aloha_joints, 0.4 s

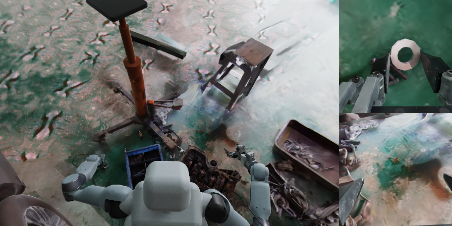R joints -101 43 69 106 35 -29 -40, 428 -456 396, 76 29 -58, 38 -93 3, 101. L joints 37 -27 39 -57 -78 33 7, 354 567 30, 17 1 -99, 4 -100 -1, 39. Camera -86 -3 1631, 54 1 -84, 3 -100 1
[0.653, -0.477, 0.672, -0.995, -1.364, 0.573, 0.114, 0.38, -1.759, 0.745, 1.208, 1.855, 0.612, -0.505, -0.701, 1.00]

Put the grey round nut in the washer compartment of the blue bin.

[0.643, -0.305, 0.664, -1.226, -1.461, 0.621, 0.039, 0.00, -1.759, 0.745, 1.208, 1.855, 0.612, -0.505, -0.701, 1.00]
